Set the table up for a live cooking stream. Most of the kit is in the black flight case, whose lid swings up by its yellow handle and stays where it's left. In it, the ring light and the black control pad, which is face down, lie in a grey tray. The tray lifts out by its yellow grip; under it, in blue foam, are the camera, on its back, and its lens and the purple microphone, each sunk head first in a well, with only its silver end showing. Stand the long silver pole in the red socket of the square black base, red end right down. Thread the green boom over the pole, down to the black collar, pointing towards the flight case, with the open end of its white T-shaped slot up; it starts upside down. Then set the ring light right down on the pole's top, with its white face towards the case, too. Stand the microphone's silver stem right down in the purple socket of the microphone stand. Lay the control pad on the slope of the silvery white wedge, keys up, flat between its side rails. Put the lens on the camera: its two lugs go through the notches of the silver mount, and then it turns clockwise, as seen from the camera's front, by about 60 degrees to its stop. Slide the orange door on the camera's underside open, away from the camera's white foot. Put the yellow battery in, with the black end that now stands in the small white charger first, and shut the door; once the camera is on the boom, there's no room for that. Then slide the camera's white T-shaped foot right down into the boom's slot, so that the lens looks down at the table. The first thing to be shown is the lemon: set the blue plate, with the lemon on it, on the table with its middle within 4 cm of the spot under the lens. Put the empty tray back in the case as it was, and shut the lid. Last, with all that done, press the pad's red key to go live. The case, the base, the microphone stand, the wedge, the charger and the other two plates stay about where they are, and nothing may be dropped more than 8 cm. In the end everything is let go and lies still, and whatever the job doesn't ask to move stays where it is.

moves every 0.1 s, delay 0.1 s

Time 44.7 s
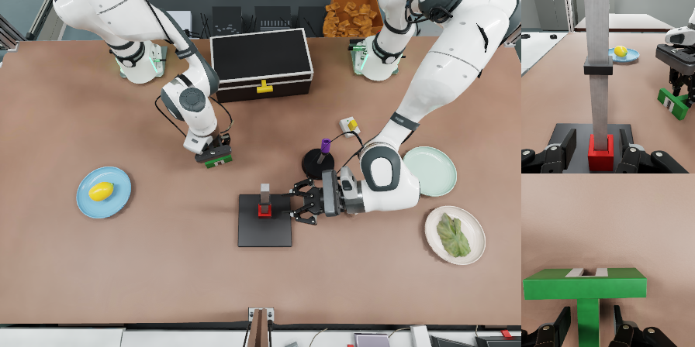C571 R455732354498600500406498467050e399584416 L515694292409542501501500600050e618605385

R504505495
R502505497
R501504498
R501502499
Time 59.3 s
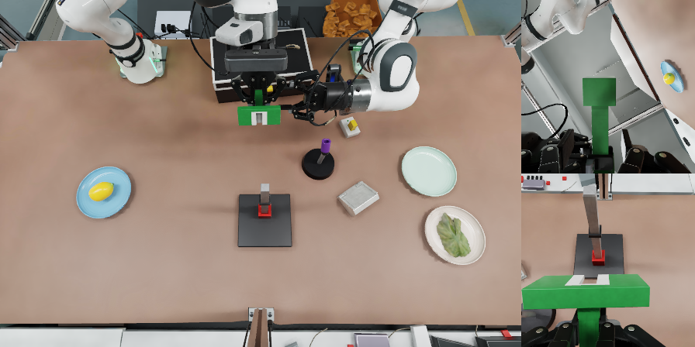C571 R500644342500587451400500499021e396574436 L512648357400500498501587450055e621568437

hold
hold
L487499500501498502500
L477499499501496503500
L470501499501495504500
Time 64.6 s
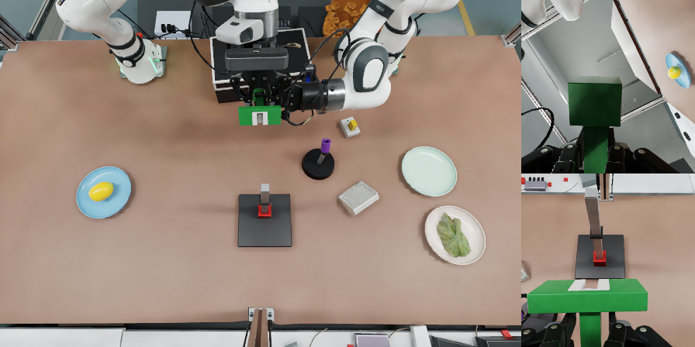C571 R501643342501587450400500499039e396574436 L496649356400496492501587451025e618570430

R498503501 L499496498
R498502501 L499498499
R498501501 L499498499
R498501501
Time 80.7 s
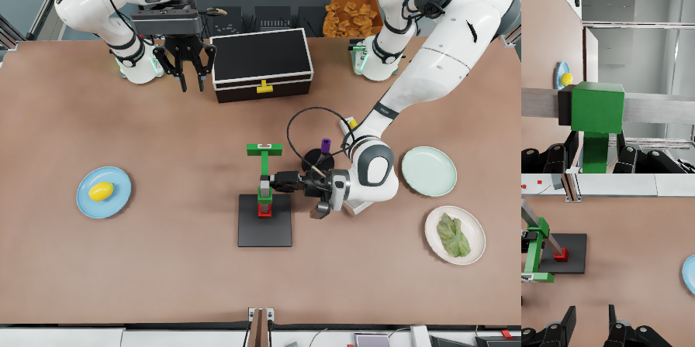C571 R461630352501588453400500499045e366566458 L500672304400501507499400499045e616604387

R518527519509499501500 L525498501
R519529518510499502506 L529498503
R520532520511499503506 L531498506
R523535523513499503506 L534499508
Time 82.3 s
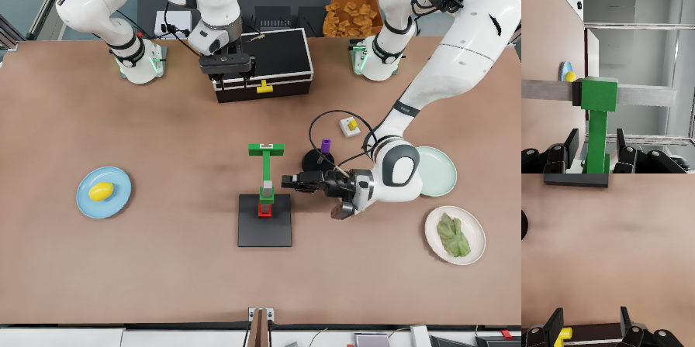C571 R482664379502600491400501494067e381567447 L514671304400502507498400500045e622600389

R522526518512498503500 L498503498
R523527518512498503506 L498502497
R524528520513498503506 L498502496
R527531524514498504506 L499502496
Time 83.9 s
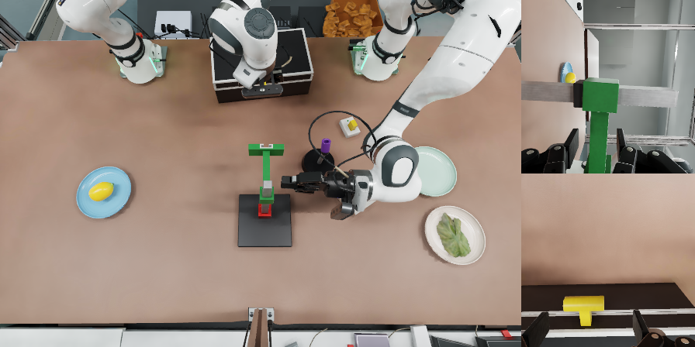C571 R501693401498596527400501491089e404578433 L514671303400502507498400500045e622600388

R511508508507499502500
R510508508507498501500
R510508508507498501500
R509507507506499501500
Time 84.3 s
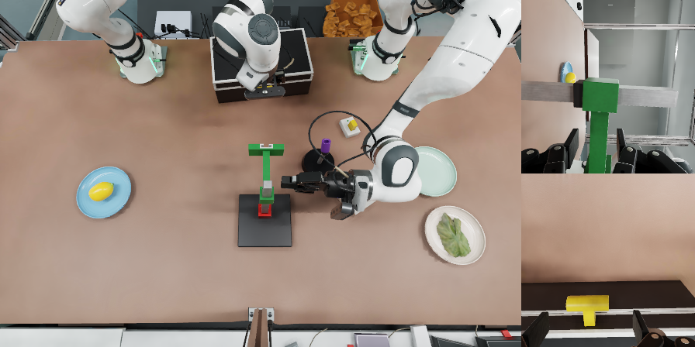C571 R502695403498596529400501490089e405580432 L514671303400502507498400500045e622600388

R508504505505499502500
R507502504504499502500
R506501503504499501500
R505501503504499501500
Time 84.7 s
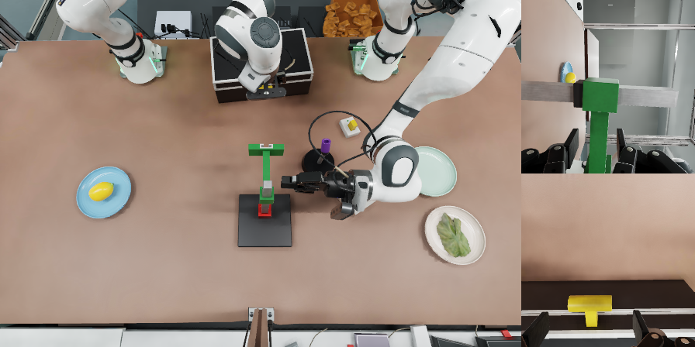C571 R503696404498595531400501490089e407581431 L514671303400502507498400500045e622600388

R504502503504499501500
R504502502504499501500
R504502500
R502501499
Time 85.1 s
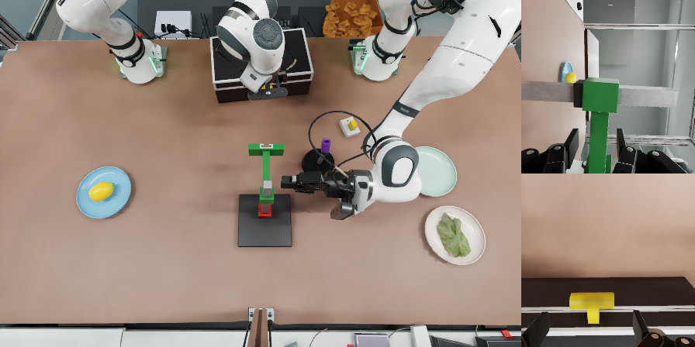C571 R504696405496594533401500489089e407582430 L514671303400502507498400500045e622600388

hold
hold
R499498501
R499498501
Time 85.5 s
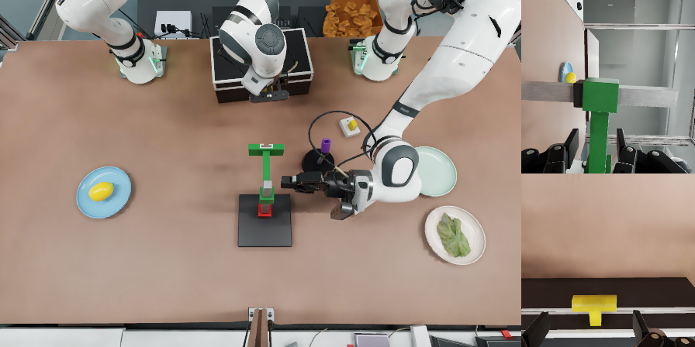C571 R505697404496594535401500489089e408583429 L514671303400502507498400500045e622600388

R498499501
R498499501
R498499500
R498499500
R498499500
R498510506
R498518510
R498525513
R500524511
R502524509
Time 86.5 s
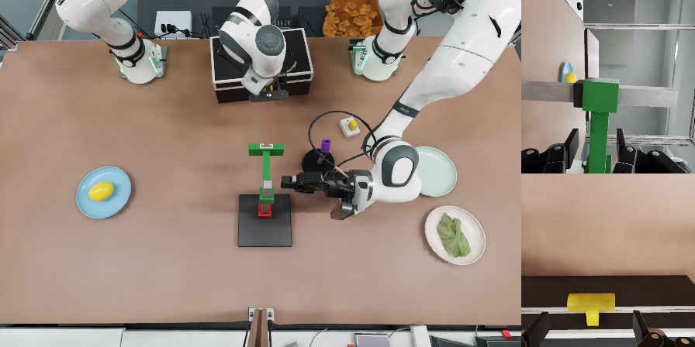C571 R504699407495593535401499488089e409583429 L514671303400502507498400500045e622600388

R503523506
R504521505
R504519505
R504517504
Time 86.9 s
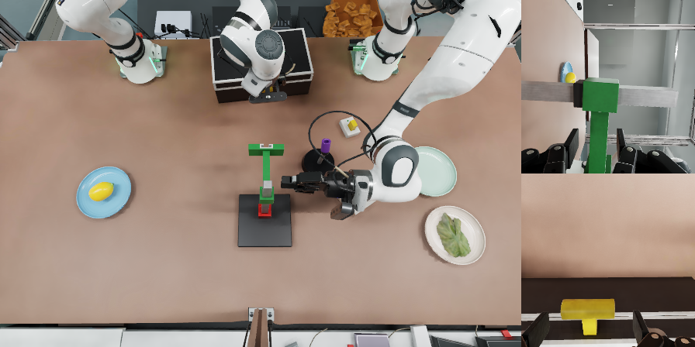C571 R503704409495593536401499488089e410584428 L514671303400502507498400500045e622600388

R504517504
R504516504
R504517504
R504515504
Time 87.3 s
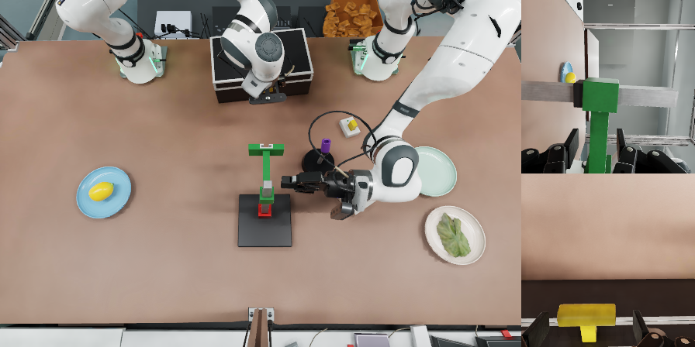C571 R503707410495593536401499489089e410584428 L514671303400502507498400500045e622600388

R504512503
R504510502
R504508501
R504508501
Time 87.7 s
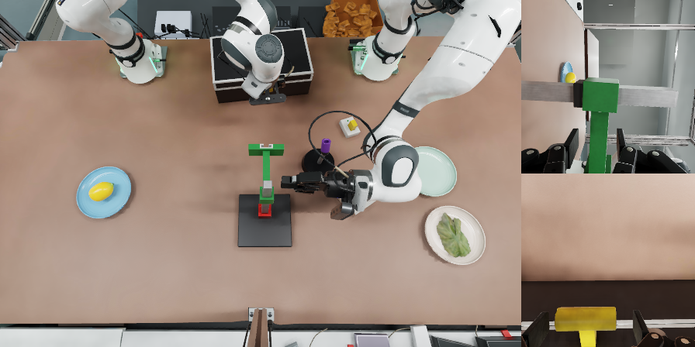C571 R503708410495593536401499489089e411585428 L514671303400502507498400500045e622600388

R503507501
R502505501
R501502500
R500500498
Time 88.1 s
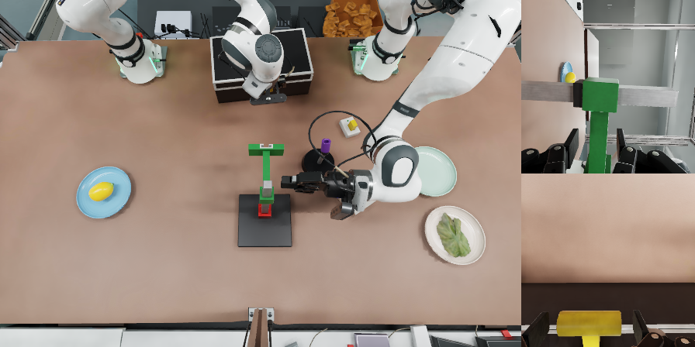C571 R504710411496594535401500489089e411585428 L514671303400502507498400500045e622600388

R499499498
R499499498
hold
hold
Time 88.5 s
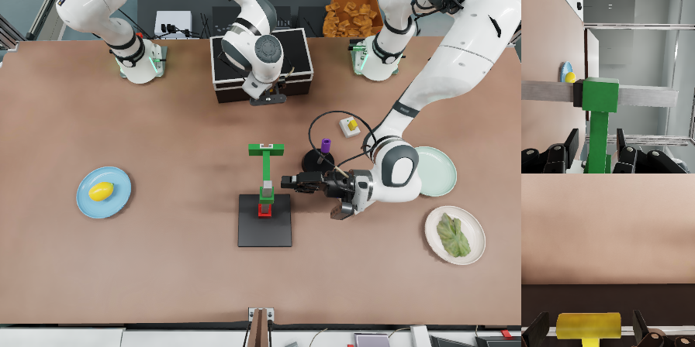C571 R504710410496594534401500489089e411585428 L514671304400502507498400500045e622600388

hold
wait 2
R500499500500501500460
R500499500500501500460
R500499500499501500460
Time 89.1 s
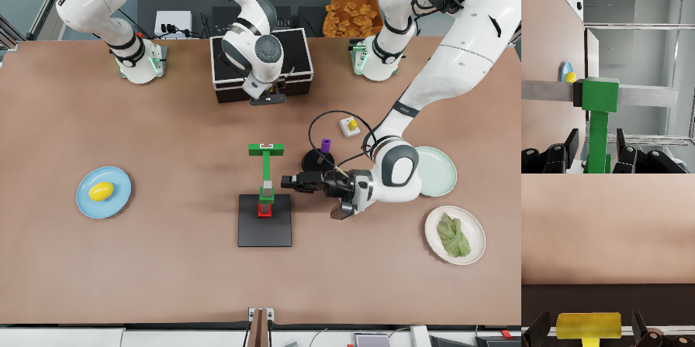C571 R504710411496594534401500489079e411585428 L514671304400502507498400500045e622600388

R500499500499500500460
R500499500499500501460
R500499500499500501460
R500499500499500501460
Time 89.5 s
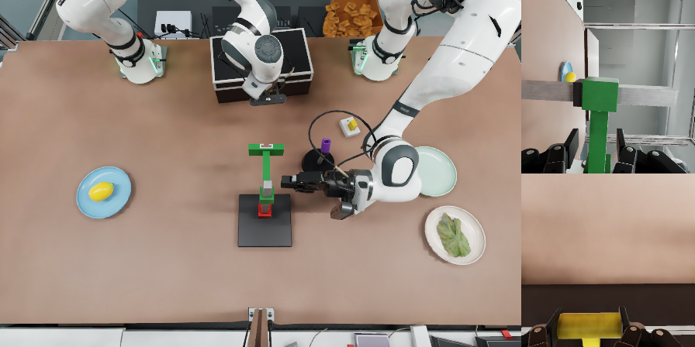C571 R504710410497594534401500489061e411585428 L514671304400502507498400500045e622600388

hold
hold
hold
hold
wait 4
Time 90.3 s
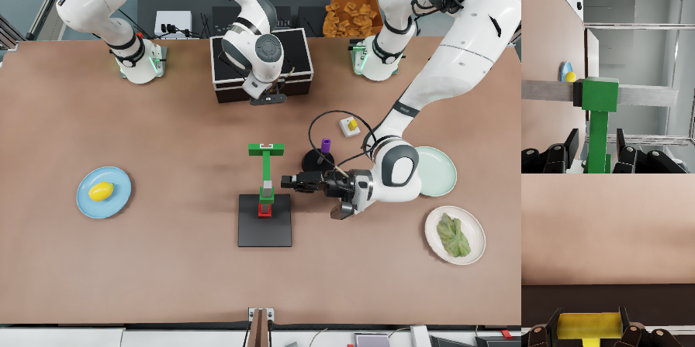C571 R504710410496594534401500489061e412585429 L514671304400502507498400500045e622600388

hold
hold
hold
hold
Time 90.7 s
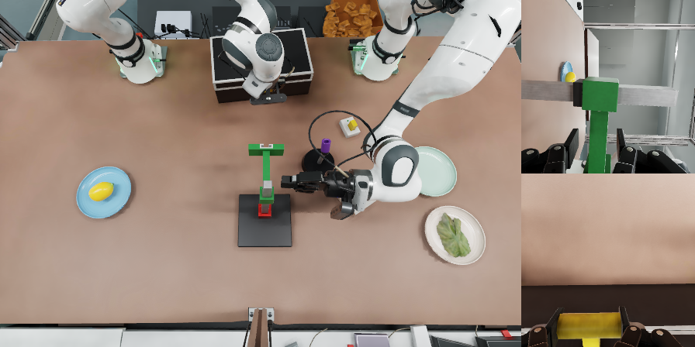C571 R504710410496594533401499489061e411585429 L514671304400502507498400500045e622600388

R499481502499500499490
R499462504496500499490
R499445509494500499490
R498434513492500498490
R498431518492500497490
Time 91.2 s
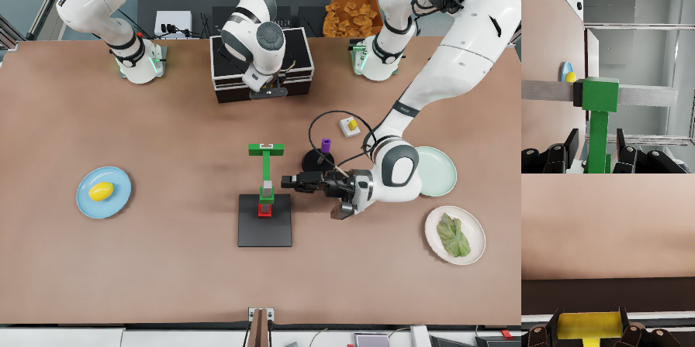C571 R504700412495596529401498489061e407581433 L514671304400502507498400500045e622600388

R498433521492500497490
R497438525493500497490
R497442527493500497490
R497446531493499497490
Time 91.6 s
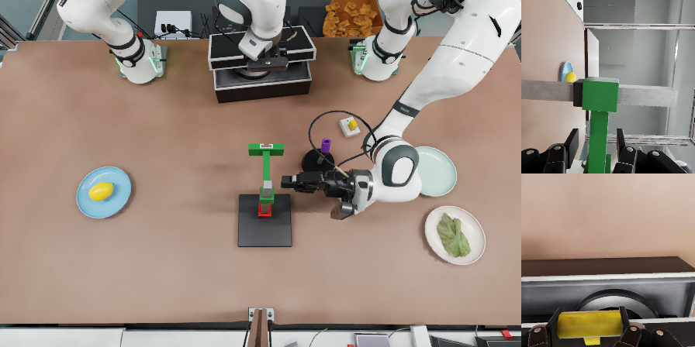C571 R503681419496598521401498490061e399574441 L514671304400502507498400500045e622600388

R496448533493499497490
R496451537493499497490
R496453540493499496490
R495457543493499496490
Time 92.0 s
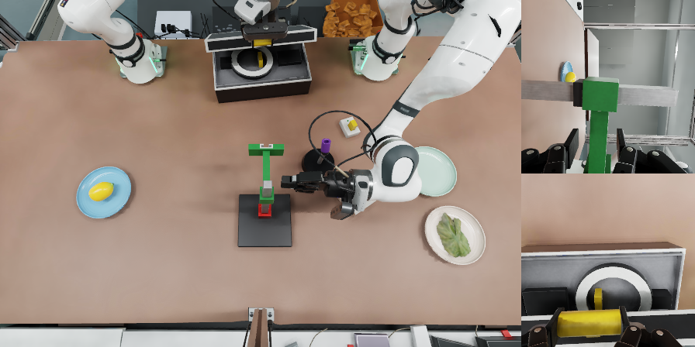C571 R502667430496599512400498491061e391570449 L514671304400502507498400500045e622600388

R495459545493499497490
R495465545493498497490
R495470543494498497490
R497477534495498497490
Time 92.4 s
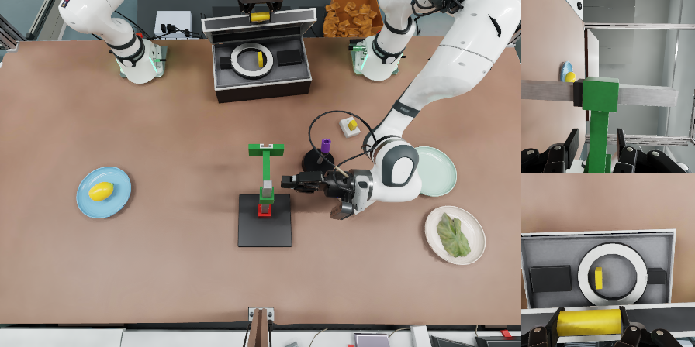C571 R501657442498600505400498491061e384568455 L514671304400502507498400500045e622600388

R497480534496498498490
R497482536496498498490
R497484533496498498490
R496485538496498498490
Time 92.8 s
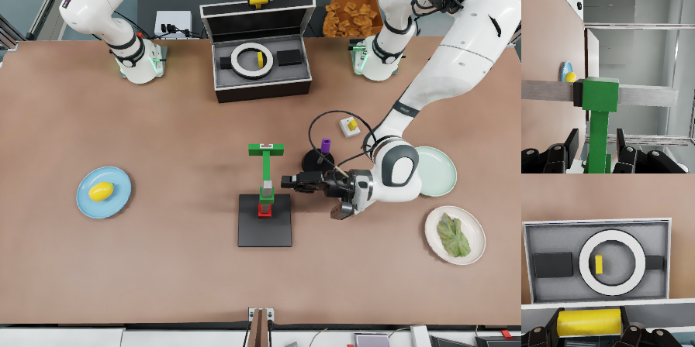C571 R499652453499600499400499491061e380567459 L514671304400502507498400500045e622600388

R496486542496498498490
R496488538497498499490
R496491541497498499490
R496493543496498499490
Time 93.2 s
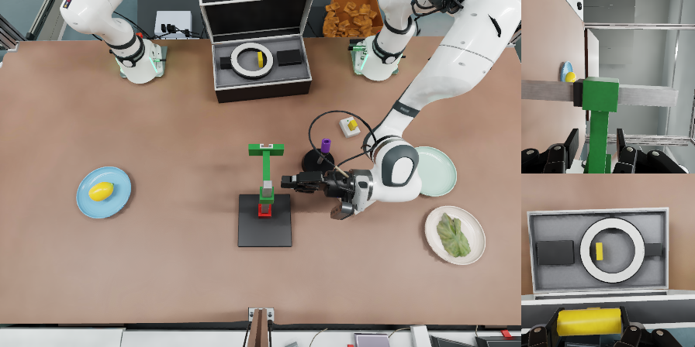C571 R498649465500600493400500491061e378567462 L514671304400502507498400500045e622600388

R496494539497498500490
R496497543497498500490
R496499543497498500490
R496500540497498501490
